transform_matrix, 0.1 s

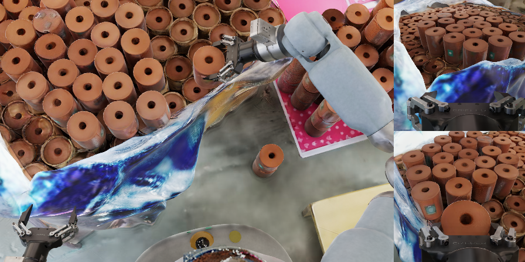R 565 -116 577, 23 68 -69, 95 -32 0, 79. L 295 329 560, 78 -21 -59, -27 -96 -1, 104. Camera 116 13 1631, 25 -6 -97, -23 -97 0
right matrix: 0.226 0.946 0.234 0.565 0.657 -0.325 0.680 -0.116 0.719 0.000 -0.695 0.577; gripper: 0.079
left matrix: 0.567 -0.265 0.779 0.295 -0.168 -0.964 -0.206 0.329 0.806 -0.014 -0.592 0.560; gripper: 0.104

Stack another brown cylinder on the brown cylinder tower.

right matrix: 0.254 0.931 0.264 0.536 0.647 -0.366 0.669 -0.137 0.719 0.001 -0.695 0.577; gripper: 0.038
